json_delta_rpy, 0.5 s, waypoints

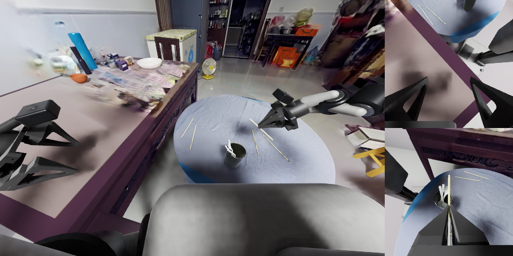R 375 -204 229, -1 77 -64, 100 2 0, 4. L 210 360 285, 27 -42 -86, -85 -53 0, 89. Base. Camera 63 62 531, 70 0 -71, 0 -100 0

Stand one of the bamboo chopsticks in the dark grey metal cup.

{"right": {"position": {"x": -15.8, "y": 64.5, "z": 43.0}, "rotation": {"roll": 26.8, "pitch": -0.7, "yaw": -16.2}, "grip": 0.00}, "left": {"position": {"x": 0.0, "y": 0.2, "z": -0.2}, "rotation": {"roll": 0.1, "pitch": -0.1, "yaw": 0.2}}, "base": {"forward": 0.0, "left": 0.0, "turn_left": -0.1}}
